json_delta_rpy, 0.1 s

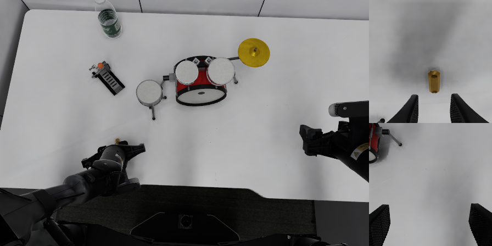R 268 -265 274, 56 11 -82, 16 -99 -2, 76. L 241 217 45, 45 15 -88, -33 95 -1, 29. Camera 100 16 864, 27 2 -96, 6 -100 0

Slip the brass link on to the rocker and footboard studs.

{"left": {"position": {"x": 1.3, "y": 0.0, "z": -2.6}}}
